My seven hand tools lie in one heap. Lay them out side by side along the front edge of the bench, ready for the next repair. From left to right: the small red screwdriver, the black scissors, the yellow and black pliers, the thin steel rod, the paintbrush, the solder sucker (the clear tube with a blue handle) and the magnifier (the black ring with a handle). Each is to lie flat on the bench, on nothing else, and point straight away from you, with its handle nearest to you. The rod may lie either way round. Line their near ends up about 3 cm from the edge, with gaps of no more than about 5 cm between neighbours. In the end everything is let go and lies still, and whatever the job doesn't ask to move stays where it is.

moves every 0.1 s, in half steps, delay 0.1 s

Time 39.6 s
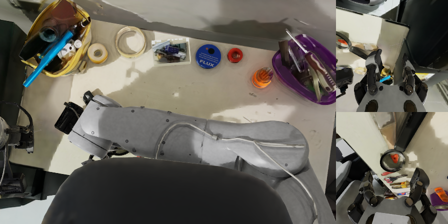C581 R467750272500600498550501587107e543672256 L412737270496600499400496493051e391597262

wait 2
R502522500
R502542498
R503548495
R501542496e490500500
R502532498e492492503
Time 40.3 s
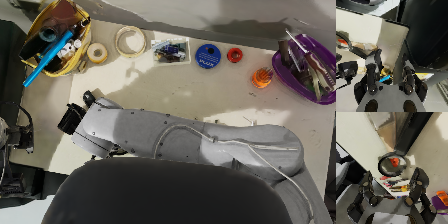C581 R467757271500600498550502587107e542674255 L412737270496600498400496493051e391597262

R505522503
R502512502500498500486
R500508498498498500486
R500504498498500500460
R500502498500500500460
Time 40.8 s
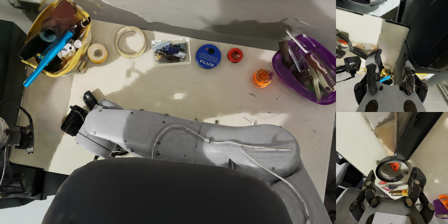C581 R468761272501600498549502587089e541673255 L412737270496600498400496493051e391597262

R498500498500500500460
R498500498500500500460
R498500498500500500460
R500492498
R500484498
